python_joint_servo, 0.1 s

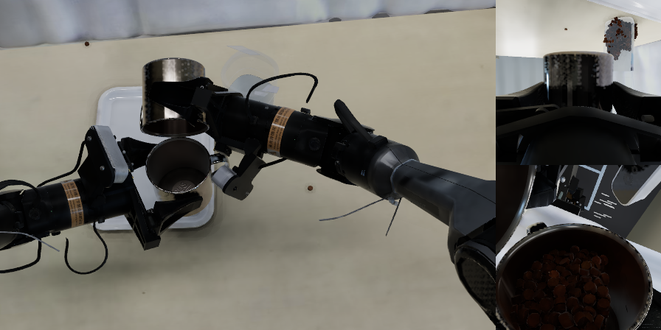R joints 26 114 -68 -52 -47 -75, 424 50 229, 47 87 -15, -25 29 92, 79. L joints -9 113 -50 75 -59 -34, 365 55 143, 34 -89 -32, 93 36 -1, 79. Camera 6 -8 836, 47 -4 -88, -9 -100 -1
right.servo_j([0.448, 1.988, -1.180, -0.914, -0.817, -1.309])
right.gripper.move(0.079)
left.servo_j([-0.154, 1.972, -0.867, 1.306, -1.034, -0.588])
left.gripper.move(0.079)

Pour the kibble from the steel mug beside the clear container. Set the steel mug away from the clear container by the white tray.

right.servo_j([0.454, 1.976, -1.143, -0.880, -0.874, -1.406])
right.gripper.move(0.038)
left.gripper.move(0.039)
